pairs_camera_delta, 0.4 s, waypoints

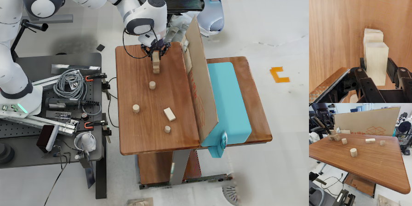R 5 -219 1474, 0 51 86, 99 -10 6, 38. Camera 1226, 0 -51 -86

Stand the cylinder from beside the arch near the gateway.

position x=-6 y=+19 z=-45 rotation rx=+0.0 ry=+0.7 rz=+1.4 grip=+50
